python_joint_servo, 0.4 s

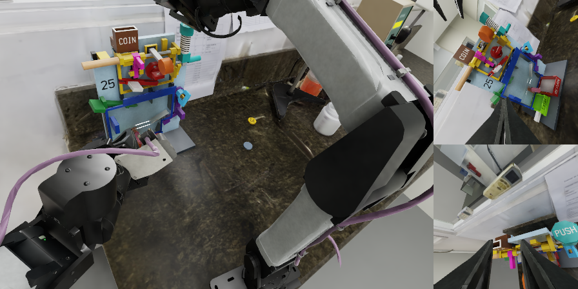R joints 1 90 103 -43 -25 30, 442 -151 409, 77 44 -46, 8 -78 -62, 35. L joints -55 74 29 38 -29 52, 286 -37 244, 90 -43 -11, -33 -48 -81, 0. Camera -34 6 597, 54 -41 -74, -41 -89 20
right.servo_j([0.020, 1.575, 1.789, -0.744, -0.435, 0.523])
right.gripper.move(0.035)
left.servo_j([-0.964, 1.293, 0.507, 0.656, -0.509, 0.899])
left.gripper.move(0.000)

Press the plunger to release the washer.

right.servo_j([-0.110, 1.710, 1.972, -0.943, -0.698, 0.658])
right.gripper.move(0.023)
